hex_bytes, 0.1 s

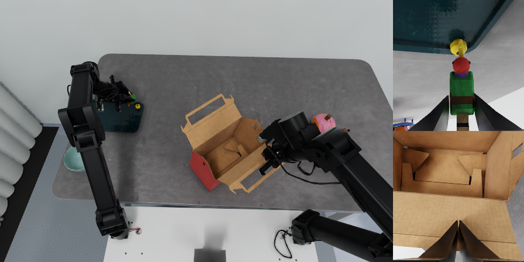R 205 660 325, -32 88 36, 75 0 66, 0. L -282 777 654, 62 73 29, -28 -14 95, 23. Camera 872, -1 85 53, 100 1 0

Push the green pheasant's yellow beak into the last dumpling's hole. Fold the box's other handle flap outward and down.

800800800800800800FFF80280C8047F67E67EBE06
